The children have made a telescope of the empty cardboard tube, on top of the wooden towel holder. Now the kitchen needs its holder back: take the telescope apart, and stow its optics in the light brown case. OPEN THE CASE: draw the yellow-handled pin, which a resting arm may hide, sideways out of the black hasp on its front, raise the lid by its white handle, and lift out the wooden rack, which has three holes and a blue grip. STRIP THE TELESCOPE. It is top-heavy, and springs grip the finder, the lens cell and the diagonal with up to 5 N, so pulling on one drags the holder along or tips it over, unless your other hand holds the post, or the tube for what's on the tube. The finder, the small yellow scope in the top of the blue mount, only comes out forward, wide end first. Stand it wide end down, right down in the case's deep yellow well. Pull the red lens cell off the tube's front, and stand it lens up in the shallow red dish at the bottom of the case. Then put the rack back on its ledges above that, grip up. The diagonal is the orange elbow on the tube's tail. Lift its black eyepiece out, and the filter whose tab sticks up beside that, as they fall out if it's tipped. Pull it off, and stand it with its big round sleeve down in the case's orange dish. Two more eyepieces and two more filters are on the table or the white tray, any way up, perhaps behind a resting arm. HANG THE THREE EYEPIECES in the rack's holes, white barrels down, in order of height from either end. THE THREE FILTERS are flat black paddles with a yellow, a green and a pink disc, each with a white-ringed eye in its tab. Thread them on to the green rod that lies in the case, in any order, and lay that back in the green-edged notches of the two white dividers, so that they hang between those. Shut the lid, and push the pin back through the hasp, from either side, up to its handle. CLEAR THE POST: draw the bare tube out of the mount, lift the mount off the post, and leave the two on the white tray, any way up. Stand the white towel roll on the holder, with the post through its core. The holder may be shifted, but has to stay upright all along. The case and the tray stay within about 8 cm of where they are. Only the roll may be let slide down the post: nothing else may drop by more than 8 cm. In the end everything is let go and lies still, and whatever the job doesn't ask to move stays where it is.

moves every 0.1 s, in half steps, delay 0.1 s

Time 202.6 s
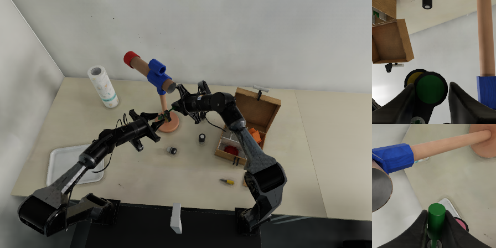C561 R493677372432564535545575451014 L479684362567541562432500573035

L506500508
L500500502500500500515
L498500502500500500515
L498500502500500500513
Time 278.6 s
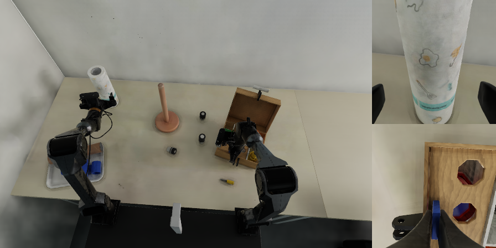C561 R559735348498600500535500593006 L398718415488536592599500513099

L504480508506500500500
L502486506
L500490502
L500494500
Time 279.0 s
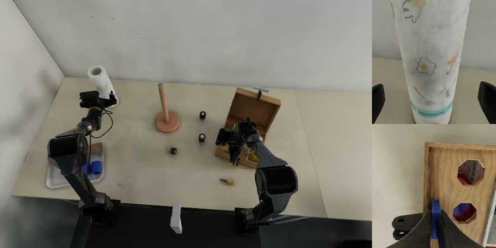C561 R559735348498600500535501593006 L399716416488534593599500513099

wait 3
R500502500500500500516 L497500524
R500502500500500500516 L493504551
R502500500500500500512 L492516569
R504494502 L490536571494500498500
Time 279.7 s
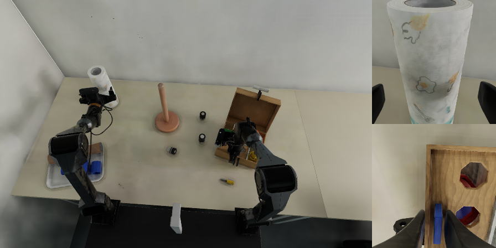C561 R558736347497600499536502593020 L398713421488530595599500513099

R502464502504498496500 L494544559492500497500
R500436502506498496500 L495542546492498497500
R474426504518502497500 L498534526494500498500
R452430505528504496500 L501526510494500500500
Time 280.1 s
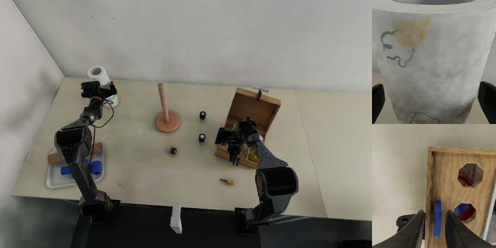C561 R557732347497600501535500594021 L396716431488531594599499513099

R450450505528506496500 L500522500494500500500
R446460501530506500529 L500520498494500500492
R440462500534506504529 L500518498494500500492
R446466499532506504515 L500518500494500500495
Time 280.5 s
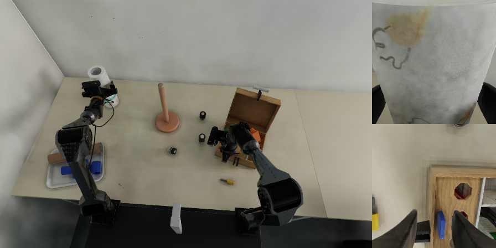C561 R548724347498599515536487592042 L396717432488531594599499514094

R444466507537508508500 L500516500
R441464514541510512500 L500512500
R444472534545512515500 L500506498
R447480551547512517500
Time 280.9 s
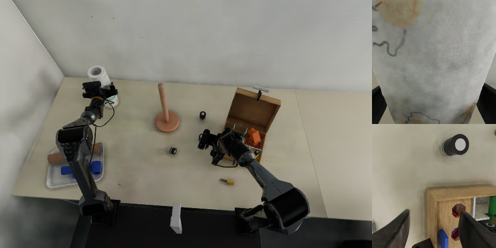C561 R537720347495594533540471587050 L396719432488533593599499514091

R450500563541508519500 L500500500500500500460
R448514569538504524500 L500500500500500500460
R452520561527500522500 L500500500500500500460
R445530547520494525500 L498500500500500500460
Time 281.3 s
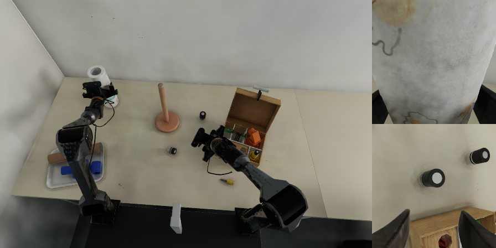C561 R530721356488584553547458577050 L397719432488533593599499513081

R438538538514490527500 L500500500500500500460
R438542530512488527500
R433544522508486532500
R431544516506486536500
